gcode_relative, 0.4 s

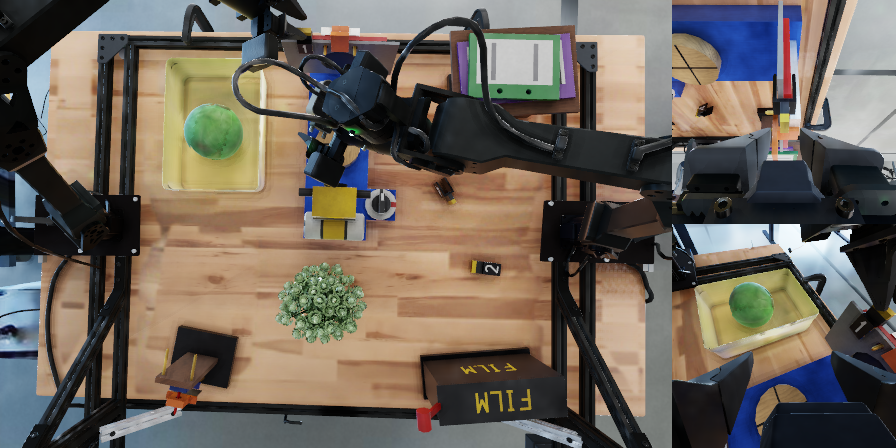R 169 39 193, 36 67 -65, 91 -40 9, 66. L 301 65 199, -1 -61 -80, 100 -1 0, 23. Camera -14 -5 737, 3 2 -100, 2 -100 -2

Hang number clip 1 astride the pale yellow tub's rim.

T1 G91 G1 X0.0 Y0.0 Z0.0 A0.0 B0.0 C0.0 S66.4
T2 G91 G1 X0.0 Y-2.2 Z-5.3 A0.0 B0.0 C0.0 S21.8
